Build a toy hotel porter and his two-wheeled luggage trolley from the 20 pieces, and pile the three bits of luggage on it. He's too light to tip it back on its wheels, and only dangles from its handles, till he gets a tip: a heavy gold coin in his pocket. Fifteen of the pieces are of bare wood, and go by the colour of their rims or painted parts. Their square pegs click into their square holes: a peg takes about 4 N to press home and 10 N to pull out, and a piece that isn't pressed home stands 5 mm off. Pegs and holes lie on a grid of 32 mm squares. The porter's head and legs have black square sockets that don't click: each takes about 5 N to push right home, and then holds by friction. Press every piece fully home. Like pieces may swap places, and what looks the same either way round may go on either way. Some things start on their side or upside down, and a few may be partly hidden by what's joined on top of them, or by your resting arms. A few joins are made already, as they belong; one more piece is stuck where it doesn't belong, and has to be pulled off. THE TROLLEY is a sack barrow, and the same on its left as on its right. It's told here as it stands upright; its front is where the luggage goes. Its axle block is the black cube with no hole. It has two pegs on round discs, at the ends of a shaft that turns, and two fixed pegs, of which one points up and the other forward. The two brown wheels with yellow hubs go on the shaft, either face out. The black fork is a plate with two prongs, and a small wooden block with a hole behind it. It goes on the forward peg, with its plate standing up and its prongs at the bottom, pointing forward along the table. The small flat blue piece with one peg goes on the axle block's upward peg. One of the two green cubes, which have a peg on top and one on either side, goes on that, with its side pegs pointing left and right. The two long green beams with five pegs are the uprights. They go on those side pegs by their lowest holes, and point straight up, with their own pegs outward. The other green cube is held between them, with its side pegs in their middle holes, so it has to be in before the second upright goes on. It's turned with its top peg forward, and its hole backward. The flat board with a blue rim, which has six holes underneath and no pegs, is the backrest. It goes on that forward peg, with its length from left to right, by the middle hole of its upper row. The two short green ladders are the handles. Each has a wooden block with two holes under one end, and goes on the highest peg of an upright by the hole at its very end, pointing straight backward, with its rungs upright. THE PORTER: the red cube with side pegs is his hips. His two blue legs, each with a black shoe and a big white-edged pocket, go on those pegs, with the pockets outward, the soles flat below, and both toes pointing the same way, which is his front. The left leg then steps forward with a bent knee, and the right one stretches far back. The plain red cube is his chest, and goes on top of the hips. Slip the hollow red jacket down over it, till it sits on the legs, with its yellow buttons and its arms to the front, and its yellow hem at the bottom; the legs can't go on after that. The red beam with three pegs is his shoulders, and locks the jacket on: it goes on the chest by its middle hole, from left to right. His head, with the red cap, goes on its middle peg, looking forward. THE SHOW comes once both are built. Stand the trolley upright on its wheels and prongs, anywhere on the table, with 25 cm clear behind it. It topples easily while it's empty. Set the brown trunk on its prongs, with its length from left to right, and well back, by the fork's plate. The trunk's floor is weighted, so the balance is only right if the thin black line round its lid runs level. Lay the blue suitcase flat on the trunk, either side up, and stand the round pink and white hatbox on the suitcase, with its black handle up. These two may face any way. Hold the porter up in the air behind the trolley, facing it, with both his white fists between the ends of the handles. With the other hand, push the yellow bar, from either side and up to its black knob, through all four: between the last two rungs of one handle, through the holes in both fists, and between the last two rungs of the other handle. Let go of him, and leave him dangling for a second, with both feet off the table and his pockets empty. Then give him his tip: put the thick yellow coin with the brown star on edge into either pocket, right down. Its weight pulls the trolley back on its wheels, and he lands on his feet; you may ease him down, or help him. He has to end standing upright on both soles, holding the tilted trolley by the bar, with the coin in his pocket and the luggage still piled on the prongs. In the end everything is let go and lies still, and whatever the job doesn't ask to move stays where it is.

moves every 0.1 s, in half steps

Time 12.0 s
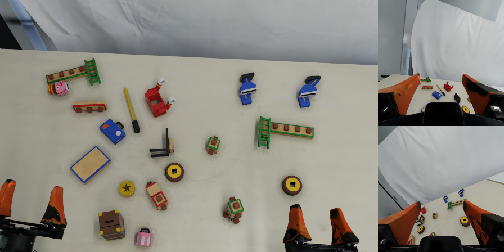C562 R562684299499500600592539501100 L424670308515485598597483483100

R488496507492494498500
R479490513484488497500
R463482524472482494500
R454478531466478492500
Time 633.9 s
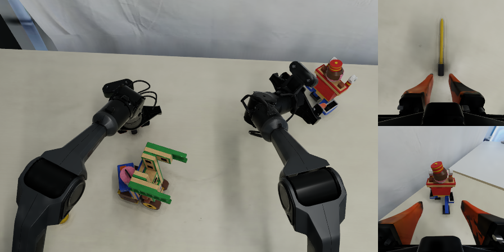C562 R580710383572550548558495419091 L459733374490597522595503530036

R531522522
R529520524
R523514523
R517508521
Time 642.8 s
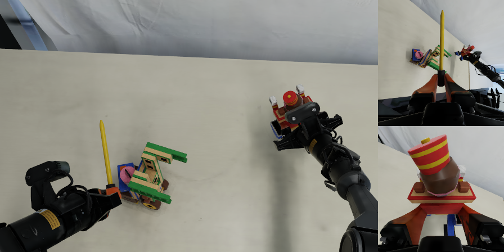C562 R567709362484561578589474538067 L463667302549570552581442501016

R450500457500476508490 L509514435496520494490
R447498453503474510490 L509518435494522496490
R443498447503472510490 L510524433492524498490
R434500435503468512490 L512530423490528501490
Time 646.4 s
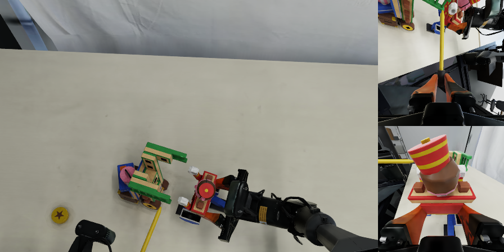C562 R508711313414541531531493595067 L472693270557581509579448468017

R488490507500504506490
R492490506498504506490
R494490504498504508490
R494488504498502508490
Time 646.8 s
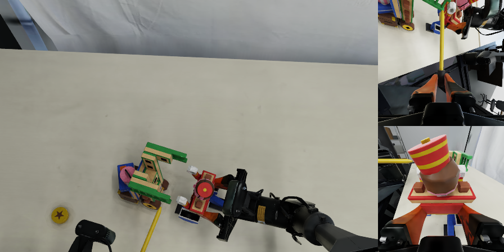C562 R507711314414541532531492595067 L472693270557581509579448467017

R494488504498502508490
R494490502498502506490
R494490500
R494492500
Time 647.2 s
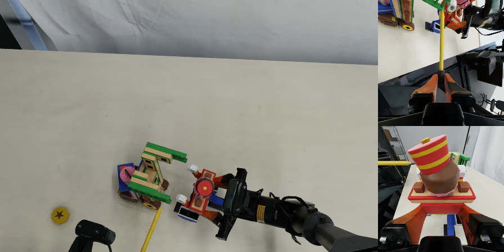C562 R507711314414540532532493594067 L472693270557581509579448468017

R496494498
R498496498
hold
hold
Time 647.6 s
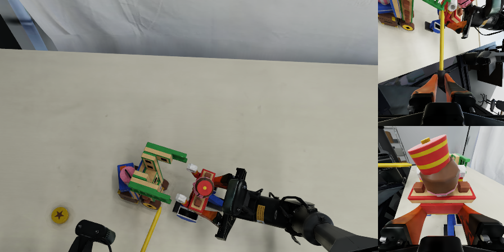C562 R506710314414539532532494594067 L472693270557581509579448468017

hold
R500496504500500502490 L500502504
R500494506498500504490 L502502508500500502490
R494496506 L503502512
R488500505 L503502512498498502490
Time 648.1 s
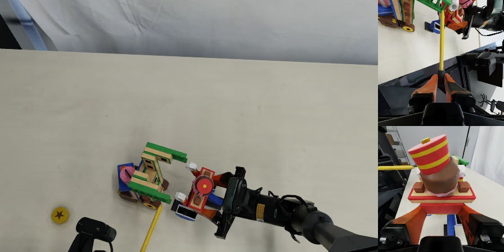C562 R506709315413537532532495594067 L472693272557581509579448468017

R480504507 L500502508
R477504511
R483506511
R487508513 L498504498
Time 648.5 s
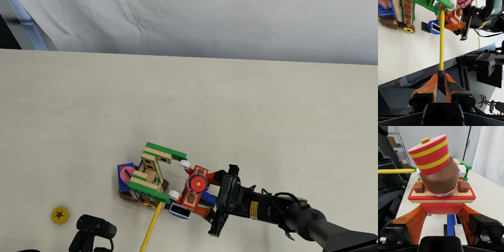C562 R502708316412535531531495595067 L472693273557581509579448469017

R489510511 L498504498
R489512511 L498504498
R493512510
R493512510
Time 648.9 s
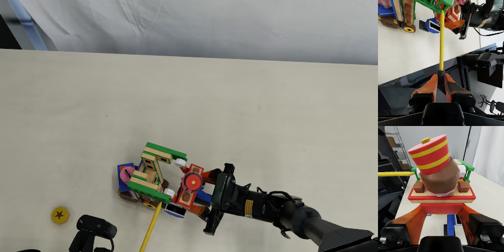C562 R499709316412536531531495595067 L472693272557582509580448469017

R491510511
R492510508
R496510508
R502510508
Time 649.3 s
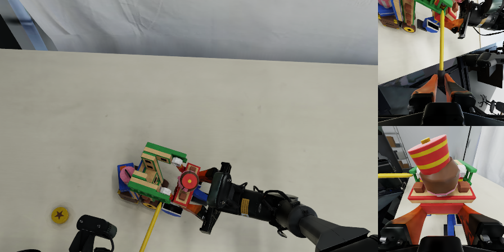C562 R498709317412536531532495595067 L472693272557582509580448469017

R504510506
R504510506
R504510504
R504510504
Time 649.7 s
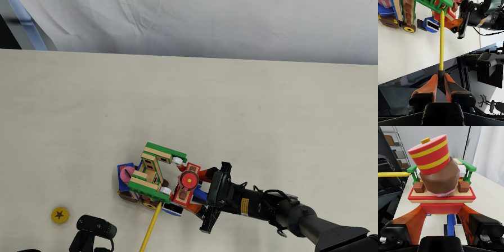C562 R498709318413537532532495595067 L472693272557582509580448469017

R502506502
hold
hold
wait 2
L502498502498502498490
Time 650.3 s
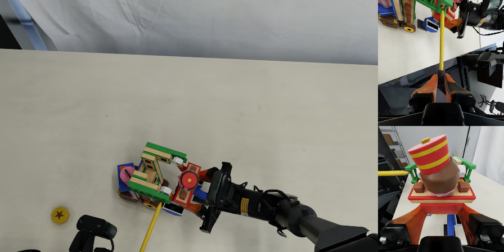C562 R498710318413538532533495594067 L472693272557582509580448469017

L502498506496502494490
L505498510498502494490
L505500512
L503502512
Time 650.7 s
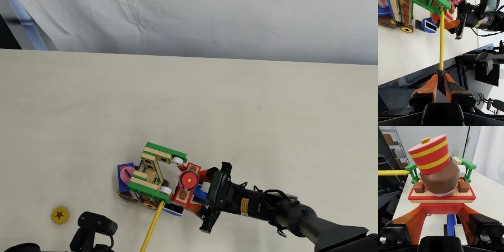C562 R498710318413538532533495594067 L473692274559581507578446469017

L505504514
L505502516
L505502516
L507498516
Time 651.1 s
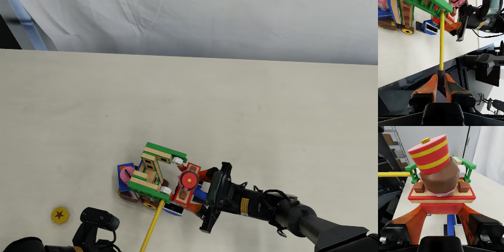C562 R498710318413538532533495594067 L473693276558581507578446469017

L507498516
L507496516
L507494516
L509494518
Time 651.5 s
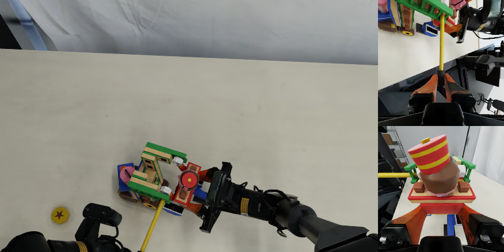C562 R498710318413538532533496594067 L474694278558581506578446469017

L509494516
L509494518
R498496496 L500500500500500500490
R496496496 L500500500
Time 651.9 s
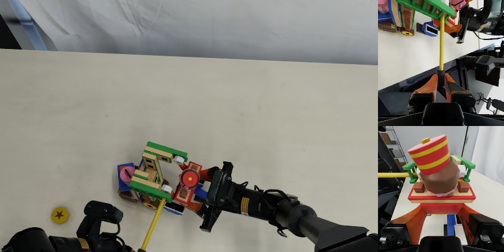C562 R499710319414539533534496594067 L474694278558581505579446470017

R496496496
R496496496
R496496496
R496496496 L500498498
R496496496 L500496494
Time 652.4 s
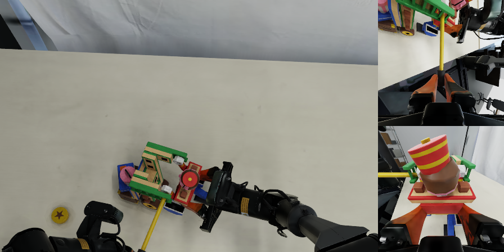C562 R499711318414539533534495594067 L474694278558582505579446470017

R498496496 L500492496
R498496498 L502488498
R498496500 L502490500
L500492500
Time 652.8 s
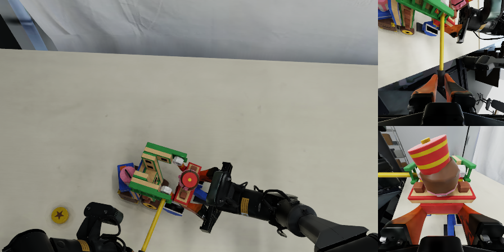C562 R498710318413538532533496594067 L474693278557582505579446471017

L500494500
L500494502
L500496502
L500494502
L500496502
L500496502
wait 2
L498498496
L497498490
L497500488
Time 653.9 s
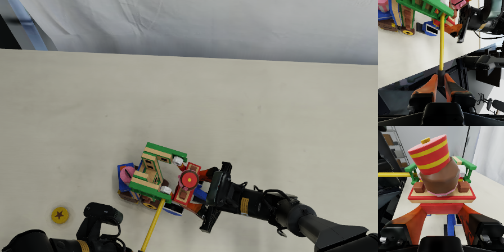C562 R498710318413538532533496594067 L474693277557582506579447470016

L497500488
L497500490
R504502502 L498502494
R504504504 L498502496
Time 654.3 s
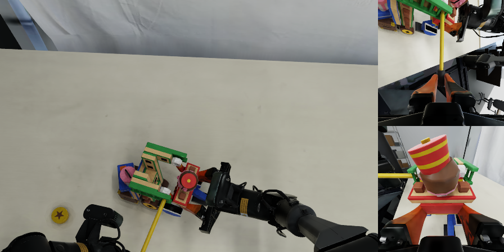C562 R497709317412537531532495595067 L474693276557582506579447469017

R506504504 L498502496
R504504504 L498502496
R504504504
R504504502
R504504502
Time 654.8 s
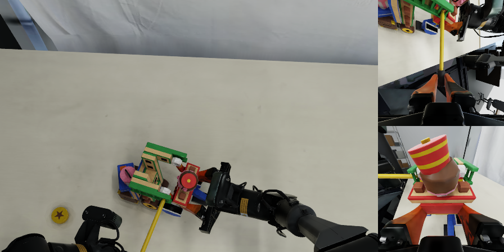C562 R497710317412537531532495595067 L474693276557582505579447470017

R502504502
R502504502
hold
hold
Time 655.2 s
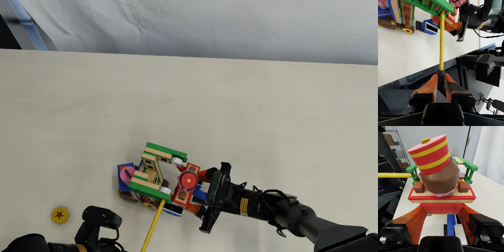C562 R498710318413538531532495595067 L474693276557582506579447470017

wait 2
L498498504500500496490
L498498506502500494490
L498496506502500492490
L500496506500498494490
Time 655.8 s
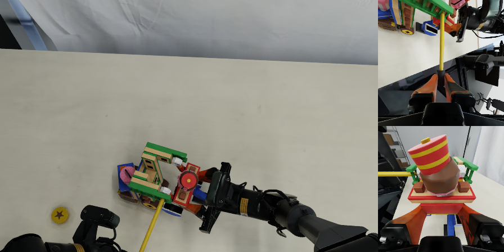C562 R498710318413538531532495595067 L473693276559581506578445469017

L502496504
L502498502
hold
hold
hold
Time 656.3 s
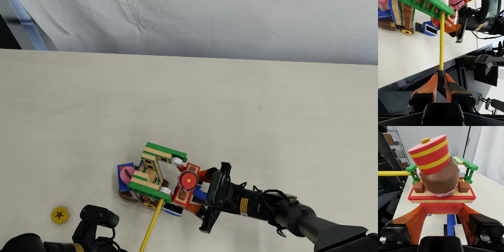C562 R498710318413538531532495595067 L473693277560580506578445470017

L502498504500500496490
L504496506
L504496508
L504498508
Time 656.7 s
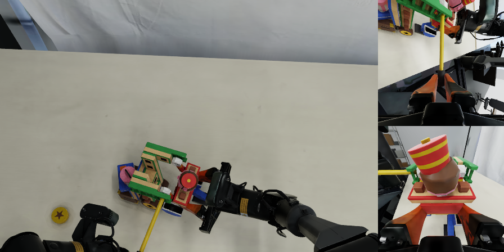C562 R498710318413538531532495595067 L474692277561579506577443470017

L505498510
L507500510
L507498514
L509496518
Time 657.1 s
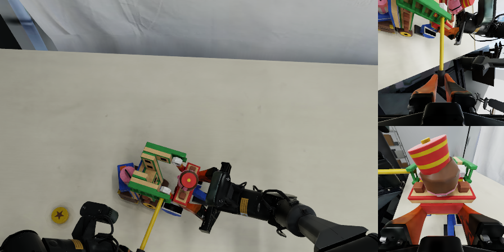C562 R498710318413537532532496594067 L474692278562578507576442470017

L509498518
L509496518
L511496519
L511494519
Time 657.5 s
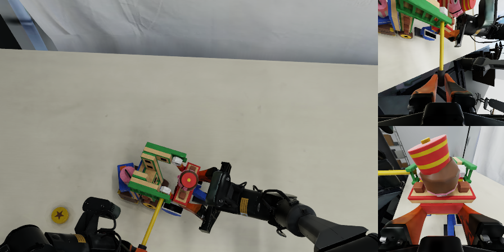C562 R498710318413537532533496594067 L475693281562578507576442470017

L511494519
L511494519
L509494518
L509494518
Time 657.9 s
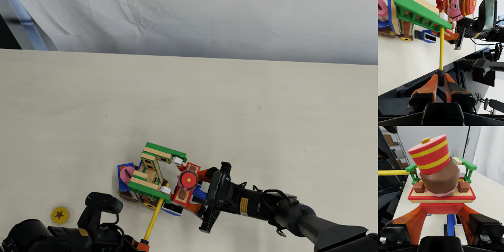C562 R498710318413537532533496594067 L476693283562578507576442470017

L511494519
L511494517
L509494518
L509494520
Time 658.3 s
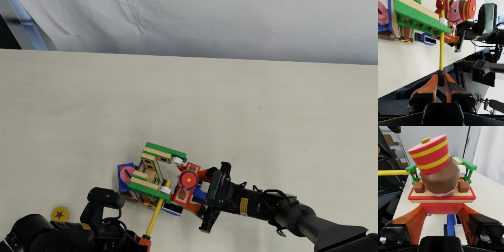C562 R498710318413537532532496594067 L476693285562578507576443470017

L509494518
L511494519
L511494519
L511494517
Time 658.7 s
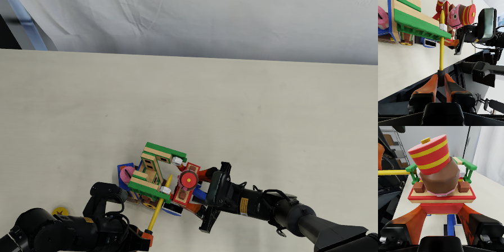C562 R498710318413537532532495595067 L477693288562578507576443470017

L509494518
L509498518
L509498516
L509498516
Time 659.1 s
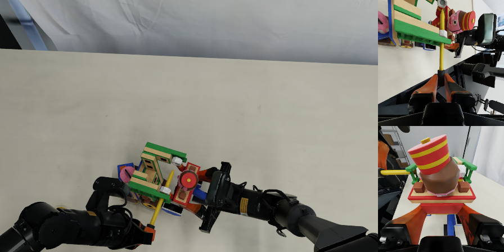C562 R498710318413537532532495595067 L478693291562578507576443470017

L509498516
L509498514
L507498510
L506498506
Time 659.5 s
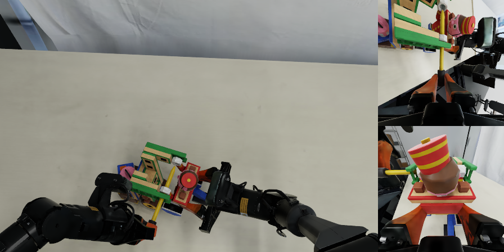C562 R498710318413537532532495595067 L479693293562579507576443470017

L504498502
L504498502
L504498502
L504500500
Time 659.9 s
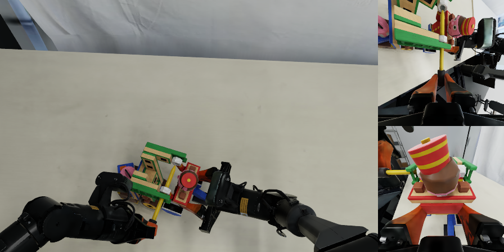C562 R498710318413537532532495595067 L479692293561579507576443470017

hold
hold
hold
hold
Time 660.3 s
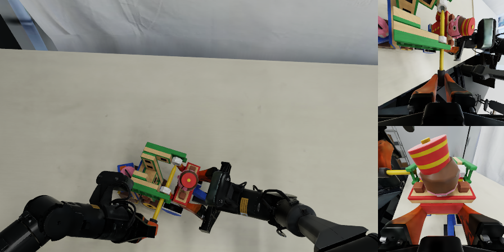C562 R498710318413537532532495595067 L480692293561579507576443470017

hold
L502502498
L502502500500500502490
L502502504
L502502508
L503502510
